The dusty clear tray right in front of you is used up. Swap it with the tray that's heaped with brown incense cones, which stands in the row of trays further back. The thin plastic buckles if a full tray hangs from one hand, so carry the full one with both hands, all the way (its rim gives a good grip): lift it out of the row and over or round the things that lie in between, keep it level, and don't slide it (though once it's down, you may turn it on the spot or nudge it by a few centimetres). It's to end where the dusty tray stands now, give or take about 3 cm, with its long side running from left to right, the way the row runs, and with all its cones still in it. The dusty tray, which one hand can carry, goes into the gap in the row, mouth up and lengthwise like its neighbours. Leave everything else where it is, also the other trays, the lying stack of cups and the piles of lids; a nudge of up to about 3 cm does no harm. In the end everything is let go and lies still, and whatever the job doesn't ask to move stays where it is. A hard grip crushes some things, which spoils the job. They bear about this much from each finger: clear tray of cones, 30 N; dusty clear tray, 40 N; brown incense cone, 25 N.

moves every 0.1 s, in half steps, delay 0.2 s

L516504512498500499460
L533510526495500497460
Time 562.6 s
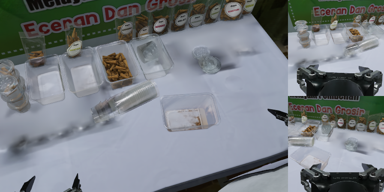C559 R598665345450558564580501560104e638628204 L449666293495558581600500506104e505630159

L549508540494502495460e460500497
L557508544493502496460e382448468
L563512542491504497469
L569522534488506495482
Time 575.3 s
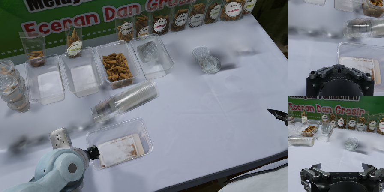C559 R598665345450558564580501560104e638628204 L461705321502588548593480531007e416597215

L501500502
hold
hold
hold
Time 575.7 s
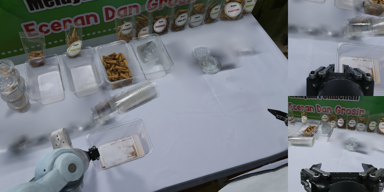C559 R598665345450558564580501560104e638628204 L461705320502588547593481532021e416596214

L500482492
L499464484
L500442471
L500428465
L502454479
L505484494
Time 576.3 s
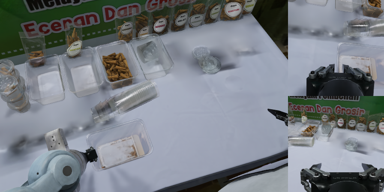C559 R598665345450558564580501560104e638628204 L460695315502588547593481532021e416591210

hold
hold
hold
hold
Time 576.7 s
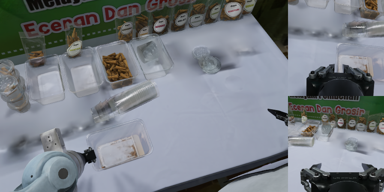C559 R598665345450558564580501560104e638629205 L460693315502588547593481531021e416588208

R483504511498502501460 L499498511500498500494
R463508522496502499460 L501496525502498499494
R442506530496500501460e538522549 L502490543502500501494
R438508535494502502460e574502566 L500490548
R434512532492500500460 L501488554
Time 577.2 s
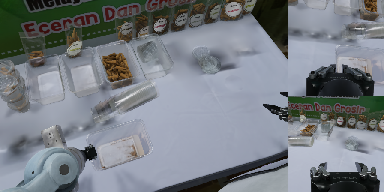C559 R592666350452560564581503558062e644630212 L461692318501588547593481532015e416590211

R434512530494500500463 L499488552502500501500
R437518525493500498478 L500488554505498503500
R437518527492500500491e570484629 L500490554
R438516531494500500500e550494631 L501492552
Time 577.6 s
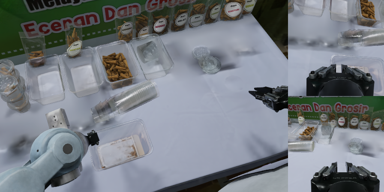C559 R580668357453563562583506556015e662627232 L461690329500587549593482532014e416596217

R441516534493500498500 L499492552
R439516533494500500500 L499492552502500501500
R440512537494502500500 L500494554
R439514535494502500500e488516614 L499496552503498503500
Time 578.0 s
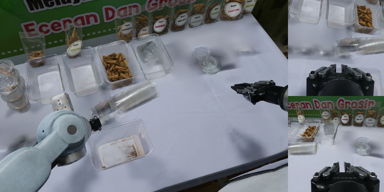C559 R567672364454566560584509554013e669628256 L462689339500587549593482532014e416602225

R441512539496502499500e479516604 L499494552
R440514537494502500500 L501496552
R441512539494502500500 L498496555
R440512537494502500500e456520584 L497498553502498501500
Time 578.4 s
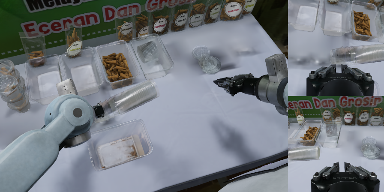C559 R555675371456569557585512552013e664633277 L462688349499586550593483532014e418606233

R441514539494504500500e455516580 L497498553
R441514539494504500500 L499500552502500501500
R440514537494502500500 L499498552
R442514536494502500500e446510562 L499498552503498503500
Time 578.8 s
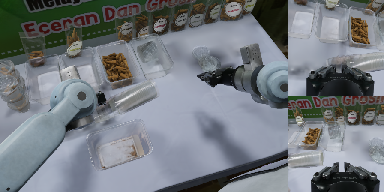C559 R543677378457572555586515549013e654638292 L463688359498586552593483532014e420610241

R442514538494504500500e446506562 L499498552
R442514538494504500500 L501500552
R442516538492504500500 L497502551e511496545
R444518537492504500500e443496555 L497500551501500502500e510492547
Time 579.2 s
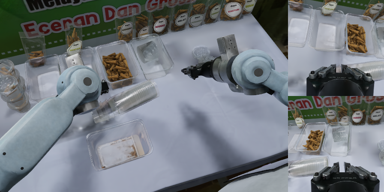C559 R530680385458574552587517546013e642641304 L463687370497585553593483532014e423612250

R444516537494504500500e449486559 L497500553503498503500
R445514539495504497500 L501502552
R442516536494504500500 L500504550
R444518536492502500500e444482550 L497504551501500502500e515490543
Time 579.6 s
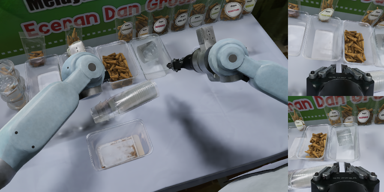C559 R518683393459577549588520543013e629640314 L464688380495584554593484533014e426612259

R446518537491502498500e448470555 L497506551e515486543
R446516543495504497500 L496508549503498503500
R444520537494504500500 L498512549
R449528538492504500500e443472540 L499520546
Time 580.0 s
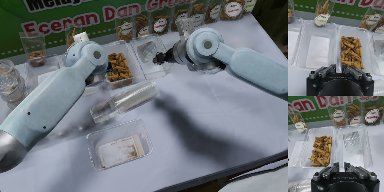C559 R506685400460579546589522540013e617637323 L464688391494583555593485533014e430612267

R456528540493506498500e451462544 L496522543
R477518528 L493516525e510486526
R480522518498502499500 L493516519e507482523
R481528520496502499500e478472523 L494514523501500504500
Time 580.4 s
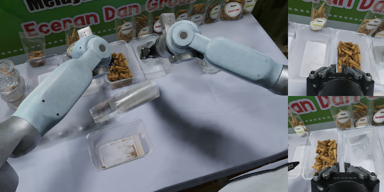C559 R497690406461581544590524537013e606633330 L464692398494583555593485533014e434612274

R479524521e478464530 L497516520
R488516522499502498500 L498514515
R491518511 L495512512
R492518509e493478517 L496512507e502486512
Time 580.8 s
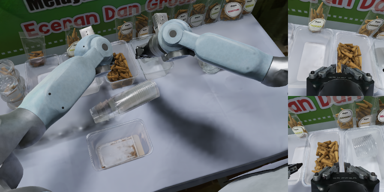C559 R493694410461582542590525535013e602628334 L464695402493583555593486533014e435611277

R494514508e496472520 L500510506e502484512
R500508513 L496506507
R501510510 L500506506
R498510507 L499508504
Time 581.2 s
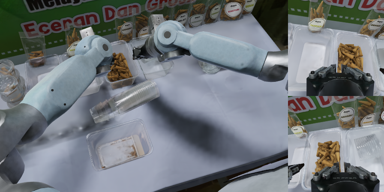C559 R491697411461582542590525535013e600625336 L463697403493583555593486533014e436610279

R493510506e494480514 L499508504
R495508506e496474516 L499506504e500488508
R502502506 L501504502e500488506
R505502503
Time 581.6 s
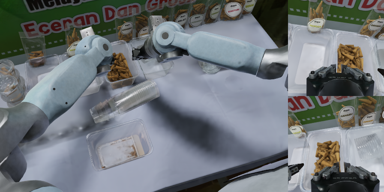C559 R490699412461582542590525535013e599623337 L463698404493583555593486533014e437609280

R502502501
hold
hold
hold
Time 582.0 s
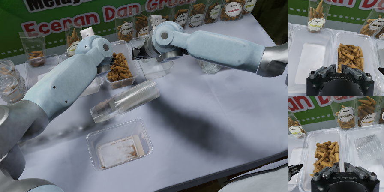C559 R490699413462582542591525535013e598622338 L463698404493583555593486533014e437608281

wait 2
R497506505498498501500 L499508502500498500500
R494512508498496501500 L497514505500496500500
R497514509 L497518505
R496514507 L497518505
R493514506e488484510 L496516507
R493514506e489480512 L498516507
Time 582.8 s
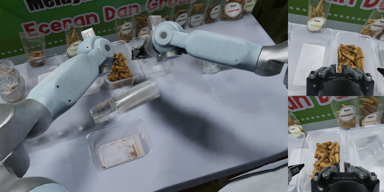C559 R489701414460582541590525536013e596621338 L463700406492583555593486535014e439609282

R497512509 L497518505
R496514507 L497518505
R496512507 L497516505e505494509
R498510507 L497512505e505492509
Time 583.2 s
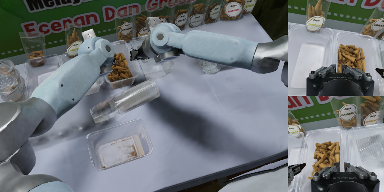C559 R488704415460582540590525536013e594619339 L463703408492583555593486535014e440610284

R497510505 L495508506
R495510506e489488505 L497510505
R495508504e490486507 L497510505
R499504504502498499495 L498508501500500500495
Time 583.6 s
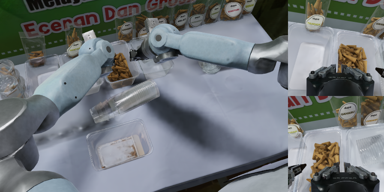C559 R487706416460582540590526536013e592619339 L462705409492583555593486535014e442610285

R500502500502498499495 L498504499500500500495
R502500499502500499495 L499504498500500500495
R502500499500500500495 L501504498500500500495
R500502500499500498495 L501502498500500500495
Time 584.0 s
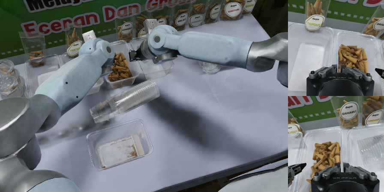C559 R487706417460582541590525537006e591618340 L462705409492583555593486535007e442610286

L503502497
R497500497 L504502499
L504500499
L504500499
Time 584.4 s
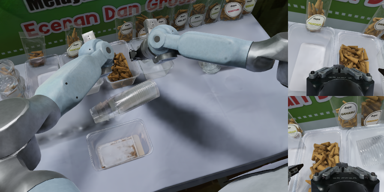C559 R487707417461582541590524536001e591618340 L462706409491583556593486535002e442610286

R498500499500500500506 L504500499500500500506
hold
hold
hold
hold
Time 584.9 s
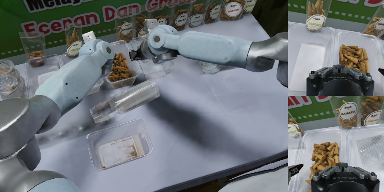C559 R487707417461582541590524536001e591617340 L462706409491583555593486535002e442610285

R499488498 L502490501
R499478498 L502478501
R496450501 L501450502
R493424506 L498426507
R494406508 L499408511
R495402506 L500404508
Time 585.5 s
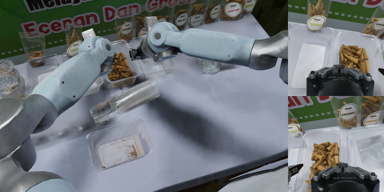C559 R487700416462583540590524536001e593615341 L462699408491583554593486535002e440607284

R493408506 L498408509
R493416506 L498416509
R495448506 L500450508
R495476506e504482507 L500478508
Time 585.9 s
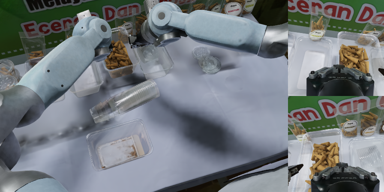C559 R487684416462583541590524536001e596610344 L462683408491583555593487535002e436602283

R496494501e504488505 L501494504
R496492501 L501494504
R496492501 L501494504
R496494501 L501494502
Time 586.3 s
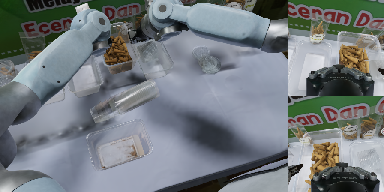C559 R487681417462583541590524536001e597608345 L462680409491583555593486535002e435600283

R496494501 L501496502
R496496501
R498496501
hold
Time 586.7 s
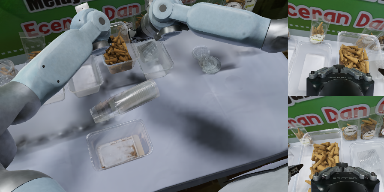C559 R487681417461583541590524536001e598608345 L462680409491583555593486535002e435600283

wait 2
R509500489 L514500490
R523500479 L525500480
R539502463 L542502467
R548502457 L553504459
R551502453 L556502456
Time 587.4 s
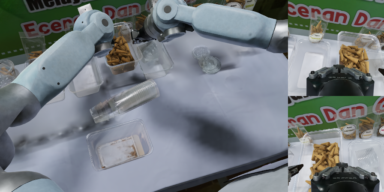C559 R492680414461582541590524536002e604608345 L466679405491583556592486536002e434600282

R550502452 L555502454
R550500452 L553502455
R550502452e561496488 L553502455500504500500
R550502452 L553502455
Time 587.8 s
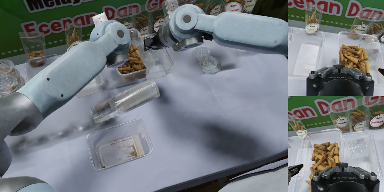C559 R503680405461582541590524536002e617609342 L477679397491583556592486535002e433602280

R552504451 L555504454
R552504451500500500500 L555506454
R552504451 L555506454
R552504451 L555504454
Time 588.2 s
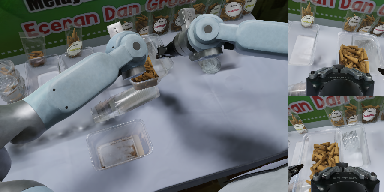C559 R513680396461582542590525536002e629608339 L488679388492582556593486535002e433604279

R552502451 L555504454e510526497
R552502451e553508467 L556504456e512528498
R553502453e552508466 L556504456
R551500453500500500500 L554502457
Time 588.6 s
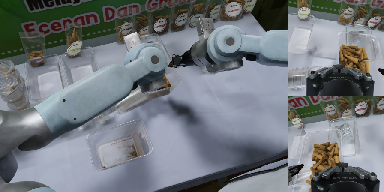C559 R525681387461582542590525536002e641607333 L499680379492583556593486534002e435607279

R551500453 L554502457
R550502452 L554504457
R550502452 L554504457500504500500
R552502451498500499500 L553504455
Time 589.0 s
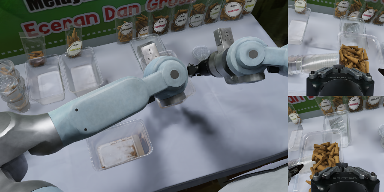C559 R535680378461582542590525535002e652605326 L510679370492583556593486534002e438611281

R552502451 L553504455e520496523
R551506453e547488455 L554506457e523492529
R549508454e546488453 L552508457
R546522457 L547522463
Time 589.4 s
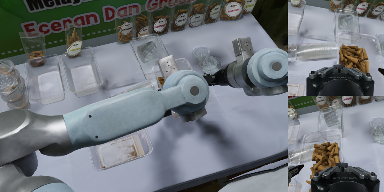C559 R546681369462583541591525534002e662601319 L521680361493583556593485534002e442613284

R542538460 L544538466
R528556469 L529556472e521506515
R517566480500500500500 L518566484e516504512
R506564492 L505564496
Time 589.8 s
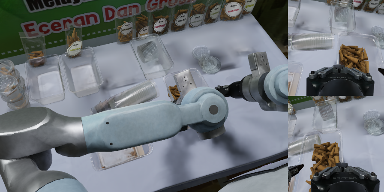C559 R555688362462583542591525535002e668600312 L529687354493583556593485534002e447615287

R503558495 L502558499
R499546496 L500546500
R499526496 L498526501
R499522498e496520495 L499522502e503492510
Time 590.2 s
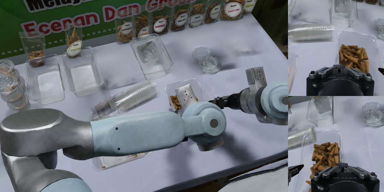C559 R555699361461582542591525534002e667603311 L530698353493583556593486533002e449617288

R500524500e496522493 L499524504e505490511
R498522499 L497522503
R498518501 L499518502
R498516501 L499516504
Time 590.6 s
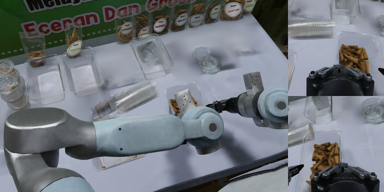C559 R556703361462582542591525534002e666606311 L530702353493583555593486533002e450617288

R499512498 L499512502
R499512498 L499512502
R499514498 L499512502e503492510
R499514498 L499514502e505490509
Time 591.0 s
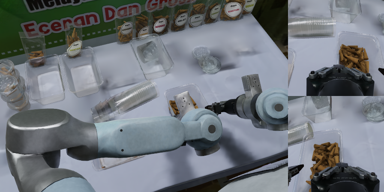C559 R555705361461582542591525534002e666607311 L530704353493583555593486533002e450617289

R498512499 L499510502
R499508498 L499506502
R499504498 L499504502
R499504498 L499504502
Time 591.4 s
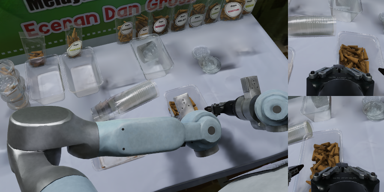C559 R555707361461582542591525534002e665608311 L530706353493583556593486533002e451617289

R499504498 L501504502
R499504498 L501504502
R499504498
R499502496
R499502496
L498504501500502500521
R499500496 L498504501500502500521
L497486489501500502515
L491470478
R507502502 L493454469493500504500
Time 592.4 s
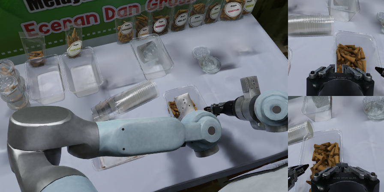C559 R554706360461582542590526535002e665608311 L531705353494583556593485532022e451616290

R507502502 L487448464488500508500
R504502505499494498500 L474452468486500510500e490448522
R503502510499486498500 L460464464483500511500e485438521
R502500520502474499500 L443474471483500513508
